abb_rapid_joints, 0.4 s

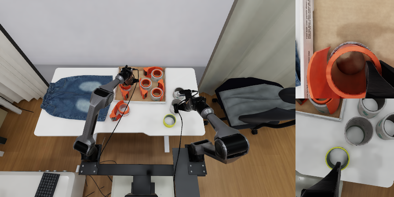R joints 13 70 -36 -1 40 5, 242 -250 197, 32 7 -95, 16 -99 -1, 99. L joints -24 143 -114 13 49 -33, 513 110 58, 29 1 -96, 4 -100 0, 10. Camera -163 -19 1061, 48 -1 -88, 0 -100 1
T_ROB_R: MoveAbsJ [13.5,69.6,-36.4,-0.9,40.4,5.0], vmax, fine, tool0;
T_ROB_R: g_MoveTo 99.4;
T_ROB_L: MoveAbsJ [-24.0,142.8,-114.1,12.7,49.0,-33.3], vmax, fine, tool0;
T_ROB_L: g_MoveTo 10.0;

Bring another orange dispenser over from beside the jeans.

T_ROB_R: g_MoveTo 99.8;
T_ROB_L: MoveAbsJ [-25.1,137.1,-113.4,11.9,52.8,-32.1], vmax, fine, tool0;
T_ROB_L: g_MoveTo 0.0;
